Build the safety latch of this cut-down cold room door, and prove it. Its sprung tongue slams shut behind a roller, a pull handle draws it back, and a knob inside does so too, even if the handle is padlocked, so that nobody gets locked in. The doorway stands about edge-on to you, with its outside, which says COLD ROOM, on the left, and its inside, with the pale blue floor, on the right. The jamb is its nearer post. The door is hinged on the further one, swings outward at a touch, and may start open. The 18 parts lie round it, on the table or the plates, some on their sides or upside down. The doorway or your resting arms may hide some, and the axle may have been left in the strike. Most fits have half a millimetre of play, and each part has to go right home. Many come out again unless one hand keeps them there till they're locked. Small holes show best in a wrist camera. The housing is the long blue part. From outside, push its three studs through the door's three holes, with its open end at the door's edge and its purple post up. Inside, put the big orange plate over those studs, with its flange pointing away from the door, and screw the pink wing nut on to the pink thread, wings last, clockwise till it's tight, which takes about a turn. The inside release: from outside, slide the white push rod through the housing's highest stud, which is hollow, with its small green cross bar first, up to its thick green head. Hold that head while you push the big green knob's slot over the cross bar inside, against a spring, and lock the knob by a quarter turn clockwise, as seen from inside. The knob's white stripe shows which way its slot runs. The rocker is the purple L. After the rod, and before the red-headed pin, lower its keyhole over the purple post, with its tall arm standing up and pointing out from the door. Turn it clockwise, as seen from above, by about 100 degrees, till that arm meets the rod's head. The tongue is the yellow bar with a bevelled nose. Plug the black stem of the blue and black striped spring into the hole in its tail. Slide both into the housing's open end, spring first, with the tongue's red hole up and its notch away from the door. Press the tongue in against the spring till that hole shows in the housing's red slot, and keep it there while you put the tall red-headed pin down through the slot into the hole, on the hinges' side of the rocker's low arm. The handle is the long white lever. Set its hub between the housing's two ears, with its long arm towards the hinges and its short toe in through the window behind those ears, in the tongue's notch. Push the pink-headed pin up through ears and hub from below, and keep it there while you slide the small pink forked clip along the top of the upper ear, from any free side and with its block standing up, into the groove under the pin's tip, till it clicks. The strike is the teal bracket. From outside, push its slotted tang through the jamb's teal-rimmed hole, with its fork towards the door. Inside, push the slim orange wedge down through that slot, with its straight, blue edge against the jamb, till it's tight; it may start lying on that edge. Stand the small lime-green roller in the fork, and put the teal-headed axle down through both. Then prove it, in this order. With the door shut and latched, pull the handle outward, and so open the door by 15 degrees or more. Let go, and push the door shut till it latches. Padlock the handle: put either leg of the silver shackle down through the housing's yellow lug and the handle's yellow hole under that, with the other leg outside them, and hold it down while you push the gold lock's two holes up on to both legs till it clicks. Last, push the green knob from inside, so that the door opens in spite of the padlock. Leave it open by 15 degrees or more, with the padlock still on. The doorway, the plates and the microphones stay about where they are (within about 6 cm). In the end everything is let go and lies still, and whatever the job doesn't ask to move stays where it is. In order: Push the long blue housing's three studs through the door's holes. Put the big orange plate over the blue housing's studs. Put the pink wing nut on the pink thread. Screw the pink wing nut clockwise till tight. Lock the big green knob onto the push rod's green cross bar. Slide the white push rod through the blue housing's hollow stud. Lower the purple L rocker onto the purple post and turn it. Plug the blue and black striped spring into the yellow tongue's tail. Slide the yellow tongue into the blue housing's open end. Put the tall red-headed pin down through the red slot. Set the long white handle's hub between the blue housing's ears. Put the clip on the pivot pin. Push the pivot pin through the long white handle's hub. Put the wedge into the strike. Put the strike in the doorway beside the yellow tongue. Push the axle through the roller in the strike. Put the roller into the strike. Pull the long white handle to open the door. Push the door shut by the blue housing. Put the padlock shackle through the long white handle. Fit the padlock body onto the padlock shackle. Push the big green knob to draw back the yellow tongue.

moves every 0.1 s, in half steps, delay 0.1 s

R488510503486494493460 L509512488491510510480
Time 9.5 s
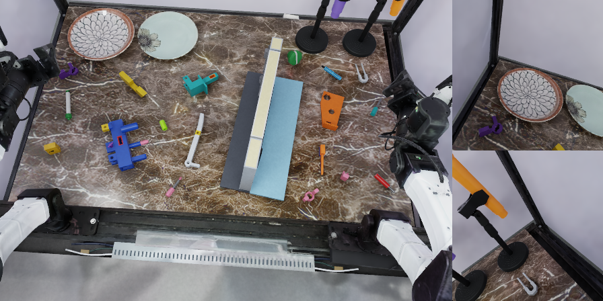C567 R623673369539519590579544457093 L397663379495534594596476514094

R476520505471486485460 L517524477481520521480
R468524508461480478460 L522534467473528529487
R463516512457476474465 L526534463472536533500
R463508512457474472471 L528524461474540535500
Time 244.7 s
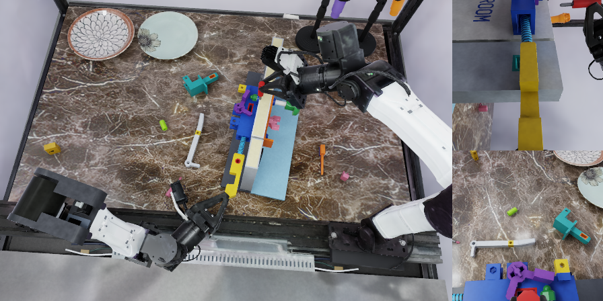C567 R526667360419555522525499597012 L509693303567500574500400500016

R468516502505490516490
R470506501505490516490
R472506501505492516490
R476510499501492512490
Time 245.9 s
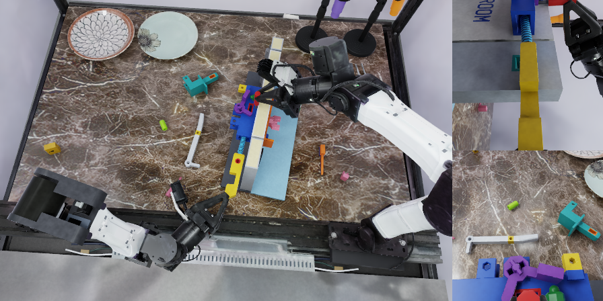C567 R525676360418554521524500597012 L509693303567500574500400500016

R478490499501494512490
R478490499501494512490
R480490499500494510490
R484490499502494508490
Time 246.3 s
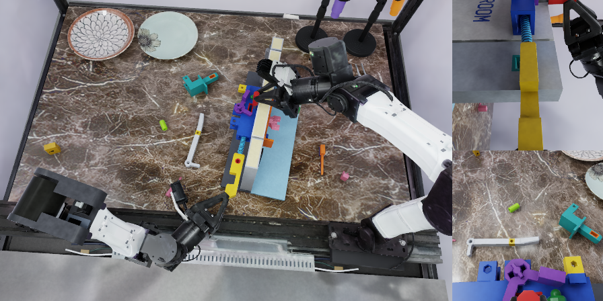C567 R524677360417552520524501597012 L509693303567500574500400500016

R490488500502496506490
R494488502504498504490
R498492502
R500496502
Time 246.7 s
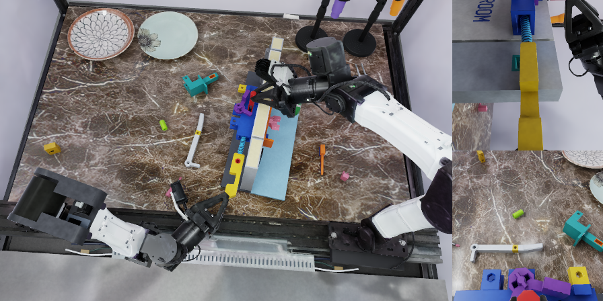C567 R522676359415550518521501598012 L509693303567500574500400500016

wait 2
L504502508
L509502516500502500490
L511504525
L514506531
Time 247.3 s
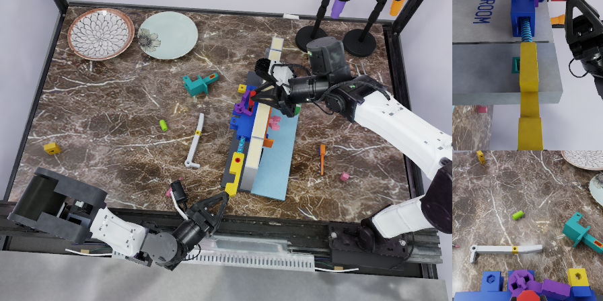C567 R522675360415550518521501598012 L509693304567500574500400500016

L513506529
L513506527
L511506521
L511506513
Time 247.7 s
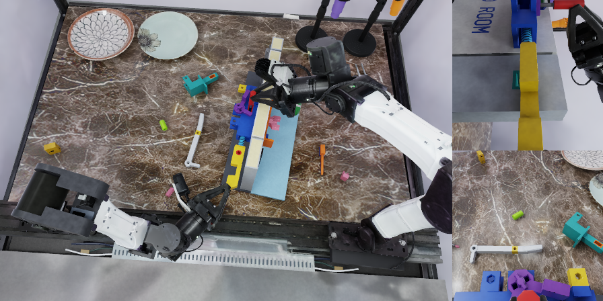C567 R522675360415550518521501598012 L510694309566500575500400500016

L511506511500502500490
L511506511
L511506515
L511506517
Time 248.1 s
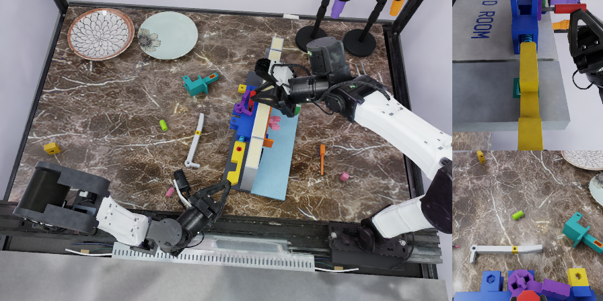C567 R522675360415550518521501598012 L511694311566500575501400499016

L511506511
L510506504
L510506500
L510506498
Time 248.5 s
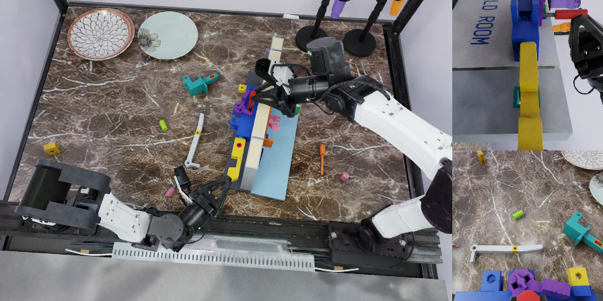C567 R522676359415550518521501598012 L511694313566500575501400499016

L508504498
L508504498
L508504500
L506502500
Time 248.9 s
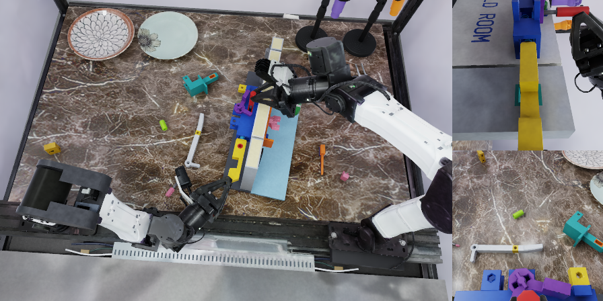C567 R522676359415550518521501598012 L511695313567500575501400499016

L504500500
L502496500
L502496500
L502496500
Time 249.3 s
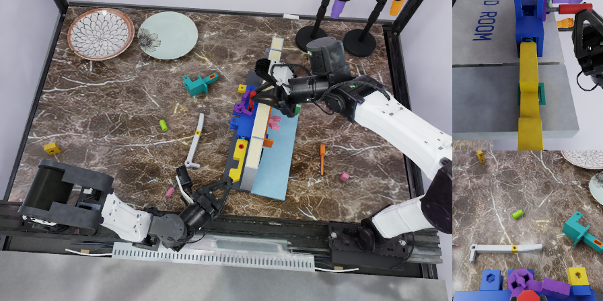C567 R522676360415550518521501598012 L512695313567500574501400499016

L502496500
L502496500
L502496500
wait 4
L500500502
L502502504
L502502508500500502490
L502502510
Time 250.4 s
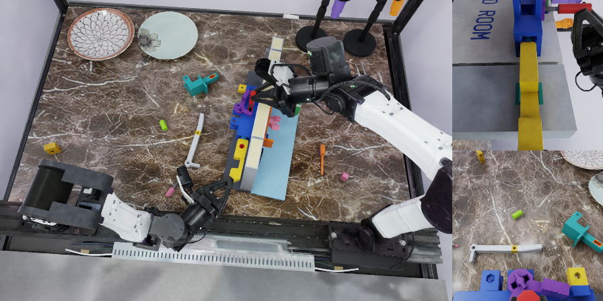C567 R522675360415550518521501598012 L512695313567500574500400500016

L502504510
L502504508
L502502508
L502502508
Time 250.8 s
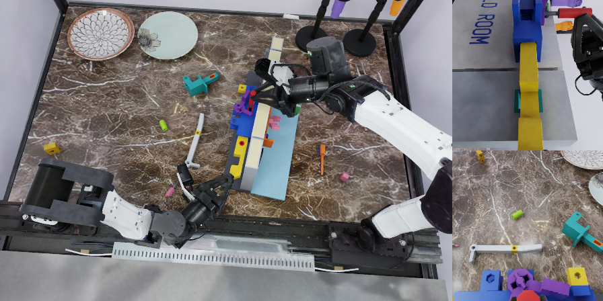C567 R522675360415550518521501598012 L512695315567500575500400500016

L502502508
L500502506502500502490
hold
hold
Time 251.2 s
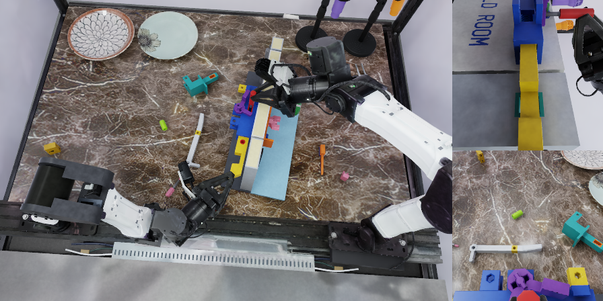C567 R522675360415550518521501598012 L513695316567500574500400500016

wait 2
L504502508
L507504516500502502490
L509504522
L511504523
L513504525
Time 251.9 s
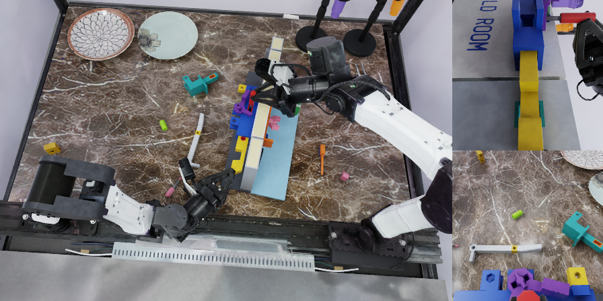C567 R522675360415550518521501598012 L513695319567500574500400500016

L513504527
L516504533
L516504537
L516504539
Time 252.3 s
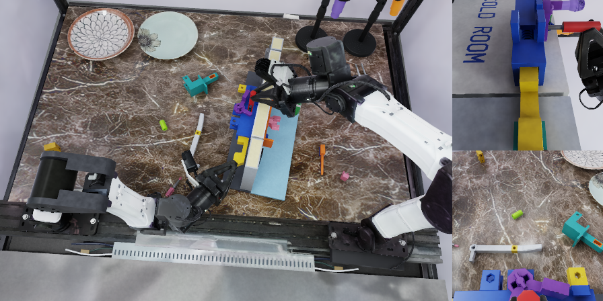C567 R522675360415550518521501598012 L515695324567500575500400500016

L514504539
L511504527
L509502522
L509502518
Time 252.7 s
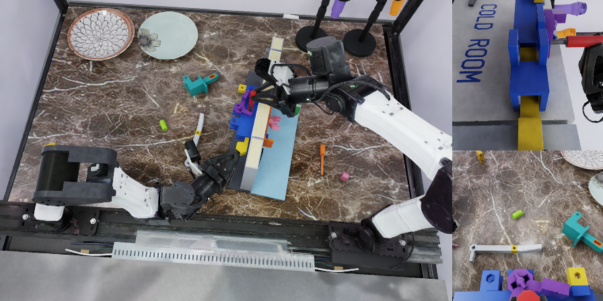C567 R522675360415550518521501598012 L516695330567500575500400500016

L507502516
L507502516500502502490
L507502514
L507502512500500500490
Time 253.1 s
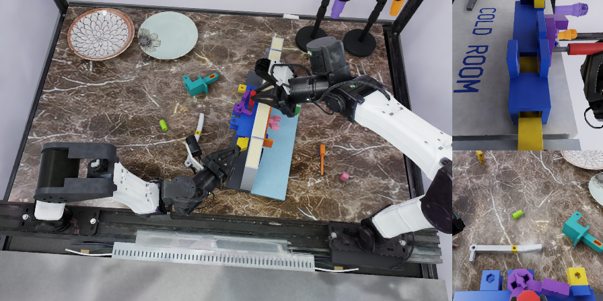C567 R522675360415550518521501598012 L517695333567500574501400500016

L505500514
L505500518
L505500518
L505500514
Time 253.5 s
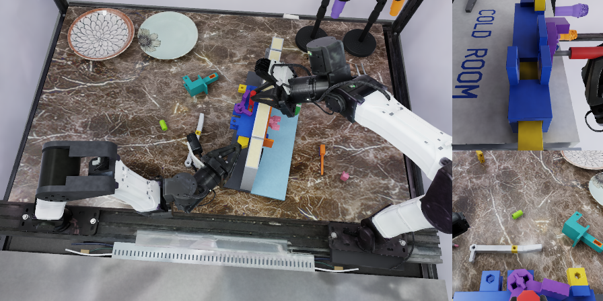C567 R522675360415550518521501598012 L517695335567500574500400500016

L502500508
L502500504
L502500506
L502500504
L502500504
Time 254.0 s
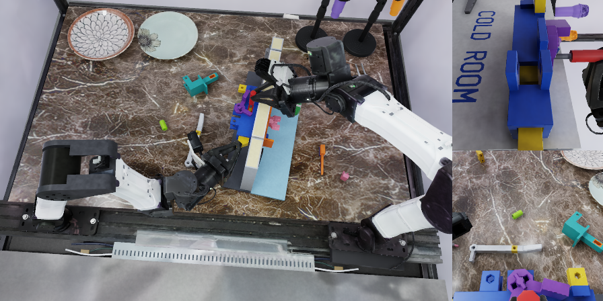C567 R522675360415550518521501598012 L517695336567500574500400500016

hold
hold
L500500504
L500500508
L501500512500498500490
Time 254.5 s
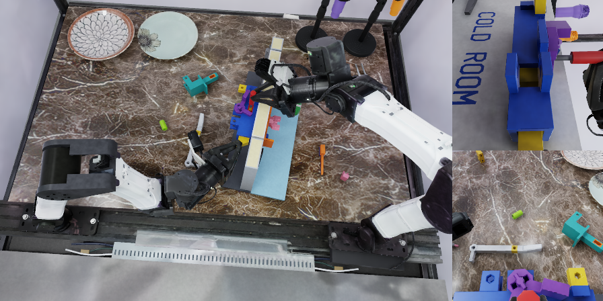C567 R522675360415550518521501598012 L517695337567500574501400500016

L501500514
L501500512
L498500508
L498500504
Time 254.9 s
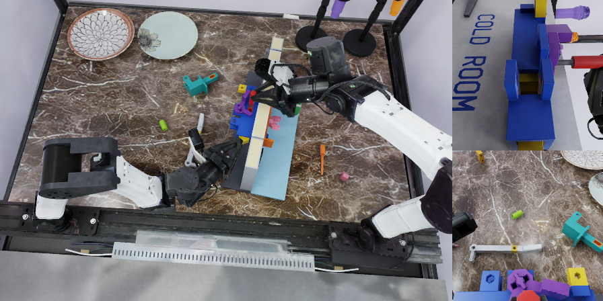C567 R522675360415550518521501598012 L518695338567500574501400500016

hold
L498500504
L498500504
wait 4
R500502500
R502504502
R502506502
R504508502
R502512502
R502514502
R502514500
R502514500
R502516500
R502516500
R502516500
R502516498
R502516496
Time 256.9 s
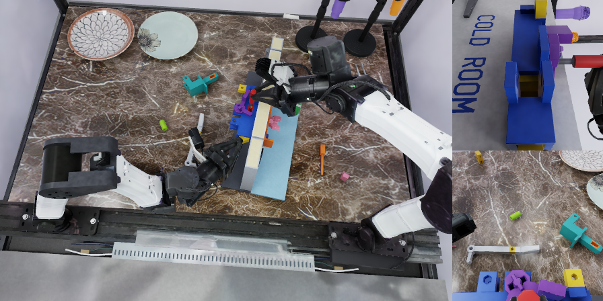C567 R522675360415549519522499598012 L518695338567500574501400500016

R500514496
R500508498
R498504498
hold
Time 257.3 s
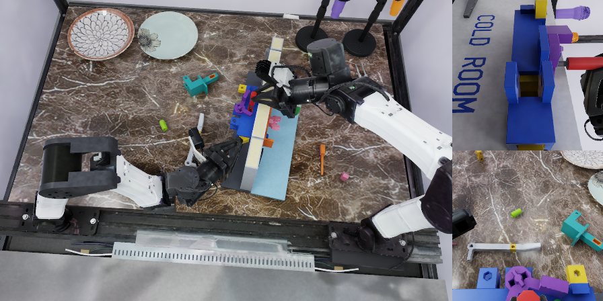C567 R522677360415550519521500598012 L518695338567500574501400500016

R500504498
R500504500
R500504500
R500504500
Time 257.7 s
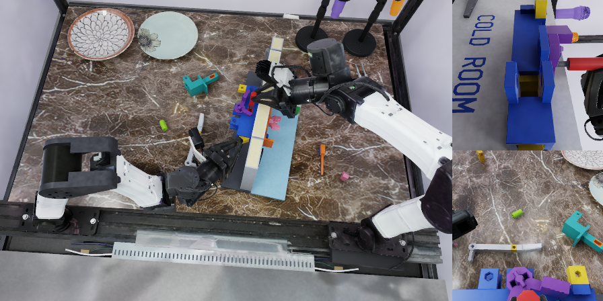C567 R522677360415549518521500598012 L518695338567500574501400500016

R500504500
R500504500
R500504500
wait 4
R500504502
R500508502
R500510502
R500510502
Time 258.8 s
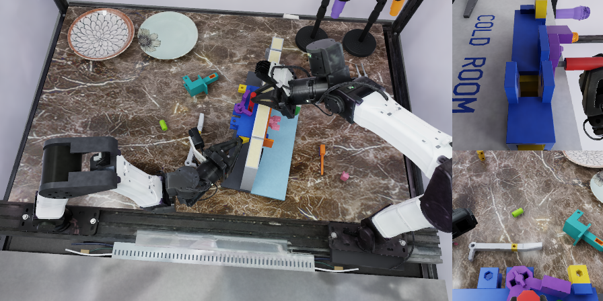C567 R522678360415550518521501598012 L518695338567500574501400500016

R500508502
R500510502
R502512502
R502514500498502498490
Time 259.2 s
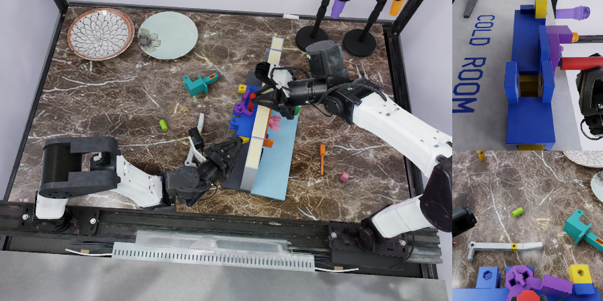C567 R522679360415549518520501598012 L518695338567500574501400500016

R502510500
R502508502
R502508502
R502508502
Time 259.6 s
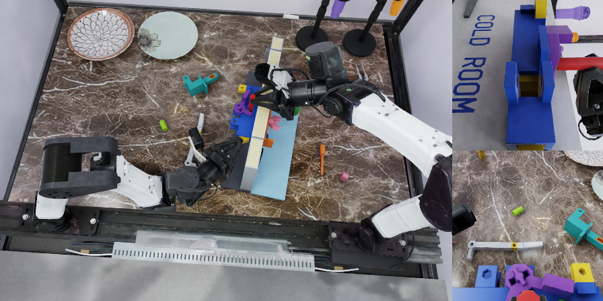C567 R522680360415549517520501598012 L518695338567500574501400500016

R502506502
R502506500
R502506500
R502506500
R502504500
R502504500
R502504500
R502504500
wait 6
R500506502
R498508502
R498512502
R498516502
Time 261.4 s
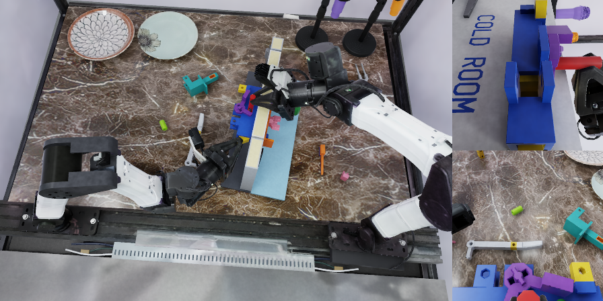C567 R522680360415550518521501598012 L518695338567500574501400500016

R500518502
R502518502
R502512502
R500508502
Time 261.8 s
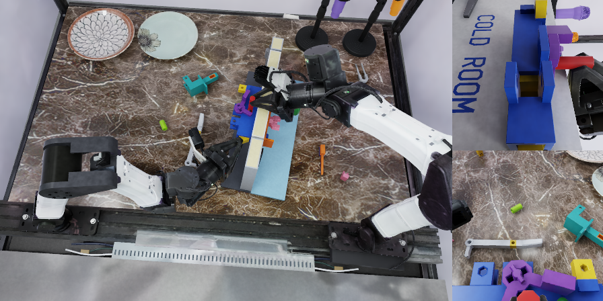C567 R522682360415550518521501598012 L518695338567500574501400500016

R500506500
R500506500
R500504502
R500504502
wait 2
R500502500500500500514 L498500494
R500502500500500500511 L498500490
R500502500500498500509 L497500486
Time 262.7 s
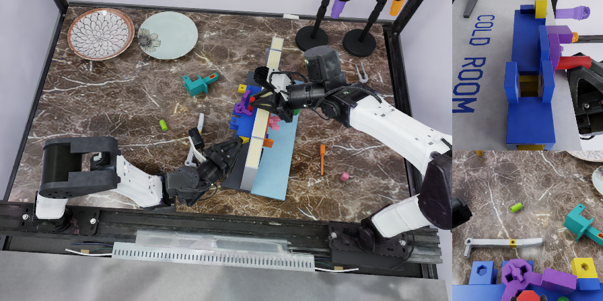C567 R522683360415550519522500598018 L518695338567500574501400500016

R500502496 L497500482
R502490492496498498500 L497500484
R501478486492496496500 L497500484
R505464488494496498500 L497500484
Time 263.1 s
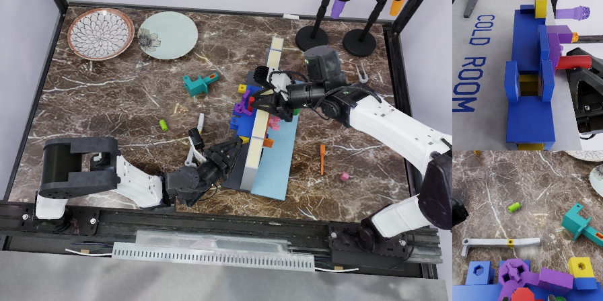C567 R522683360416550519522500598023 L518695338567500575501400500016

R510452492 L499500484
R508444496504496504500 L497500486
R510440498508496506500 L497500486
R512436499512496507500 L498502490
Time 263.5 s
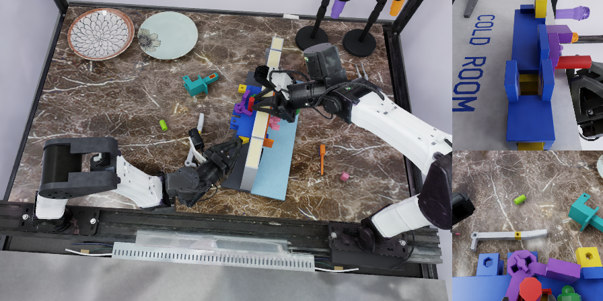C567 R524683359418555516522506597023 L518695338567500575501400500016

R514432499512496509500 L496502492
R514430499514496509500 L498500494
R512428499517496511500
R508424498519494511500
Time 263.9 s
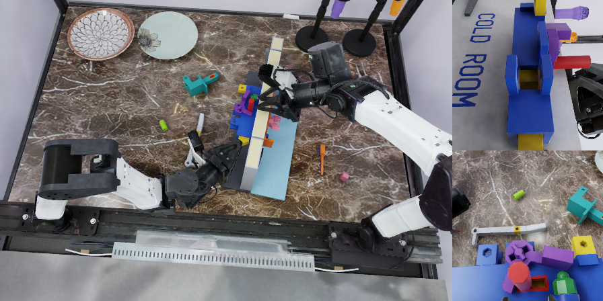C567 R526683359419556516524508597023 L518695337566500575500400500016

R504424500519492513500
R500424500521492513500
R494426500521492515500
R492426500521492515500
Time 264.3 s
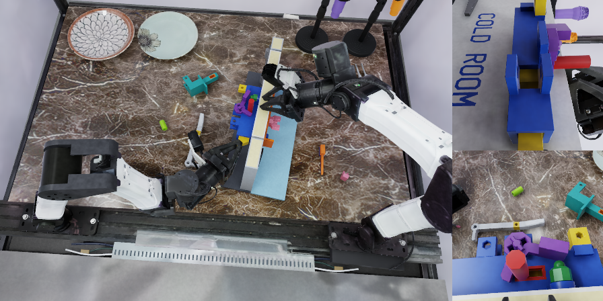C567 R528682359420557516525508596023 L518695337566500575500400500016

R490426500521492515500
R490426500521492515500
R492434500519492513500
R494454500512494509500
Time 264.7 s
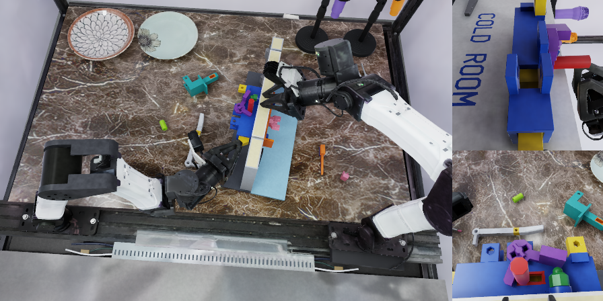C567 R528677359418554517523505597023 L518695337566500575500400500016

R496480502506496506500
R498502504
R498506504
R498508504
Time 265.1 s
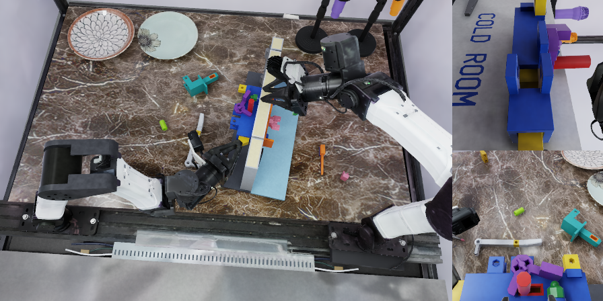C567 R527672358415550517520501598023 L518695337566500575500400500016

R498510504
R498510504
R500510502
R500512502
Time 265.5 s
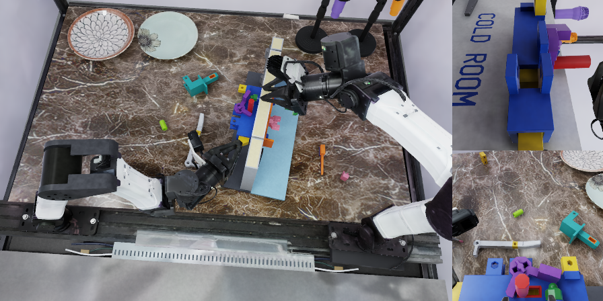C567 R527671359415549518520500598023 L518695337566500575500400500016

R500512500
R500510500
R502506500
R502506498
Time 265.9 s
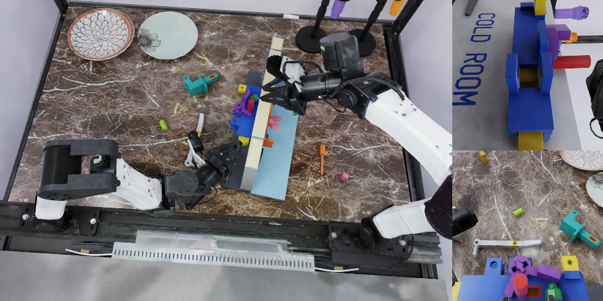C567 R527672359415549518520500598023 L517695337566500575500400500016

R502506498
R481494517498500498506 L500502500500500500522
R460482536496498498506 L500502500500500500522
R443468553496496496500 L500500500500500500519
R438462551488508493500
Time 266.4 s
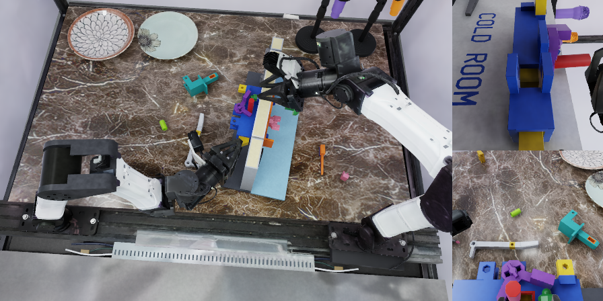C567 R525672363415550517520501598028 L517695337566500575501400500036

R442470539477518487500
R449480515469526485500 L481494485500498496500
R452488500467530486500 L462488468502496492500
R457498486465536486500 L444484465502496494500
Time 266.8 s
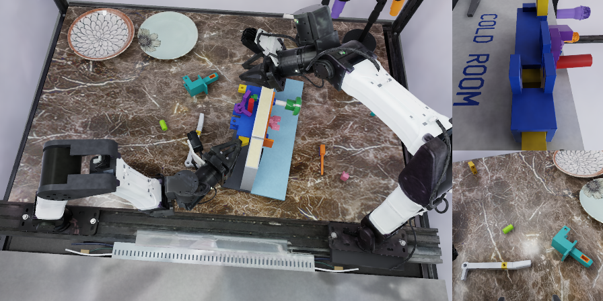C567 R514667370417553517524507597028 L516696336566501575502400500037

R459500484465542486500 L436474465502496492500
R463498488467544488500 L428468498502490492500
R470496493469546487500 L421470526502486492500
R480496497473542489500 L428478536502484494500
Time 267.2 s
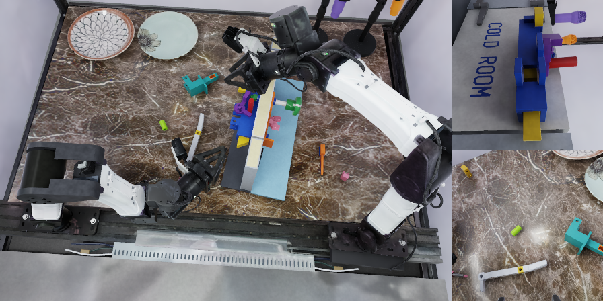C567 R506667367423561520538518591028 L506695332565501576502400500037

R480496499478540491500 L426484544502484498500
R480496497480540493500 L422482552500482498500
R478494495482538493500 L420482552500482498500
R476492493482538495500 L420480552500480498500
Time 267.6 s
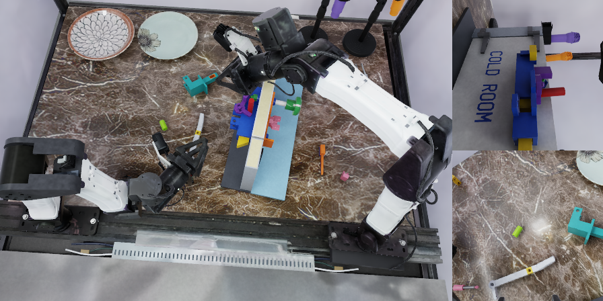C567 R502667366429566525553526581028 L495692337560501580502400500037

R476490495484540495500 L422486550500480500500
R478490497484540495500 L422494548500480502500
R476492497486542497500 L420494550500478502500
R478492497488544497500 L418496550500476504500
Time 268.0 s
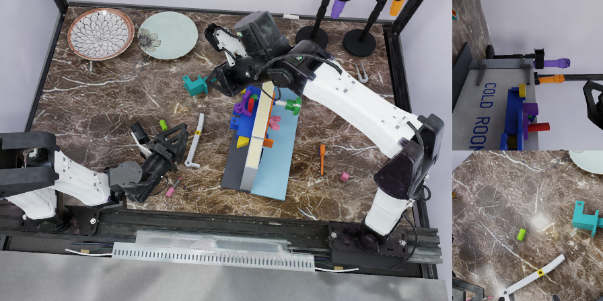C567 R497667365434569530564531570028 L482688344552499585499400499037

R480494497488544497500 L420494550498476504500
R478490497490544498500 L418494550498474504500
R478490499490546500500 L418496552498474506500
R480492497492546500500 L420502550498474506500
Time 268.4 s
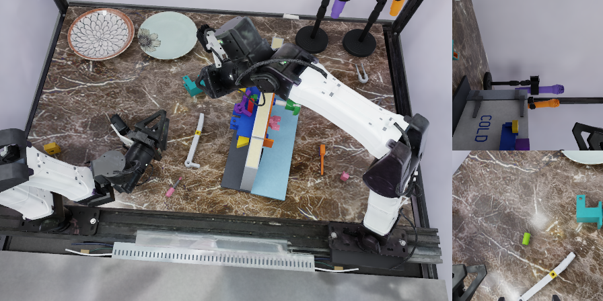C567 R492667364440571536575534557028 L470685352541498591498400499037

R480490497492546502500 L418506550496472508500
R480490497494546504500 L420504548496472508500
R482488499496546504500 L420502548496472508500
R482488499498546506500 L420502548496470508500
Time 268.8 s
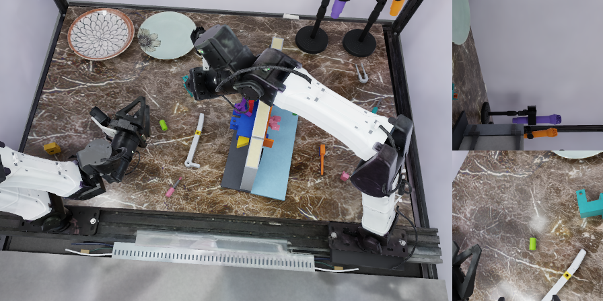C567 R486668362445572542583538542028 L457682360528498596498400498037

R482488499498546506500 L420506548496470508500
R482488499498546506500 L422506546494470508500
R486490499500546508500 L420506546494468508500
R488492499502546508500 L418502546494468508500
